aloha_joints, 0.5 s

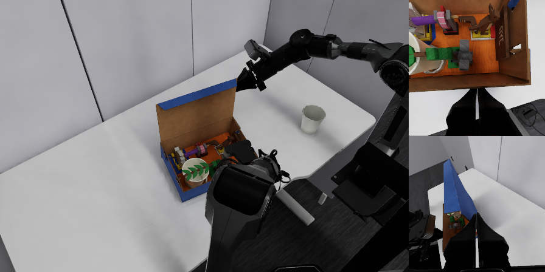R joints 9 98 -72 63 52 -78, 389 -91 238, 35 78 -52, 84 -51 -20, 0. L joints -65 104 -50 49 30 -91, 228 10 54, 48 -14 -87, -28 -96 0, 0. Camera -128 424 879, 51 -40 -76, -62 -79 0
[-1.141, 1.807, -0.881, 0.864, 0.527, -1.585, 0.00, 0.155, 1.702, -1.259, 1.095, 0.902, -1.355, 0.00]

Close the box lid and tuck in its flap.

[-1.123, 1.671, -0.781, 0.823, 0.541, -1.529, 0.00, 0.403, 1.506, -1.058, 0.812, 0.700, -1.068, 0.00]
